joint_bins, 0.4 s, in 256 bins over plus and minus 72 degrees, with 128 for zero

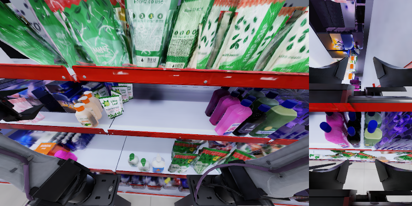R joints -94 94 87 -88 -56 -96, 103 -513 213, 83 0 -56, -1 -100 -1, 87. L joints 74 110 51 59 70 -91, 269 556 189, 100 8 0, 0 2 100, 87. Camera -55 4 417, 79 -1 -61, 0 -100 1

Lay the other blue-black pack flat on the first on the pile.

128 128 128 128 128 128 255 128 128 128 128 128 128 255
